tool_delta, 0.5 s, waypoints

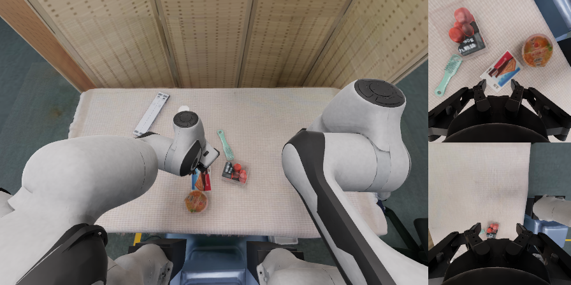R 239 574 181, -2 100 -3, -3 -3 -100, 85. L -79 791 242, 2 99 -11, -64 -7 -76, 61. Camera 878, -2 92 40, 100 2 0

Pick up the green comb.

L470303512497517562492
